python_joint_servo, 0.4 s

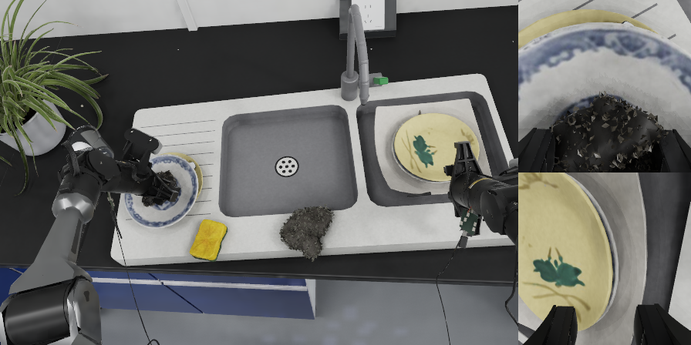R joints 10 96 -58 0 21 91, 409 -226 102, 59 9 -80, -79 -15 -60, 30. L joints 15 103 -75 -20 50 53, 410 349 108, 38 -17 -91, -45 -89 -2, 50. Camera 19 -8 855, 48 17 -86, 7 -98 -16
right.servo_j([0.172, 1.669, -1.004, -0.007, 0.371, 1.596])
right.gripper.move(0.030)
left.servo_j([0.264, 1.803, -1.313, -0.352, 0.877, 0.920])
left.gripper.move(0.050)

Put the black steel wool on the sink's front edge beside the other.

right.servo_j([0.408, 1.318, -0.721, 0.012, 0.220, 1.595])
right.gripper.move(0.036)
left.servo_j([-0.044, 1.589, -1.179, -0.164, 0.853, 0.460])
left.gripper.move(0.036)
